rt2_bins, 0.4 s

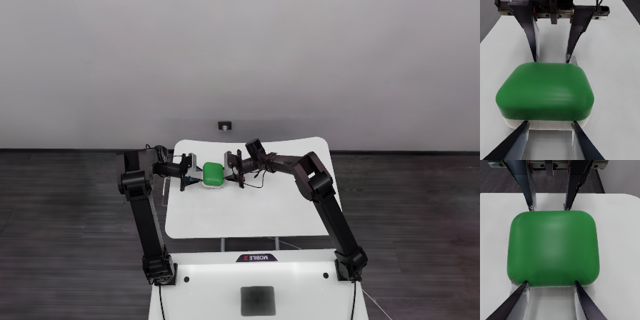R 395 111 46, -4 86 -52, 100 4 -2, 45. L 385 216 53, 3 -85 -53, -100 -5 3, 45. Camera -105 47 1052, 49 0 -87, -2 -100 -1

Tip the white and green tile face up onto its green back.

0 129 113 115 128 128 128 128 129 102 146 128 129 128 128
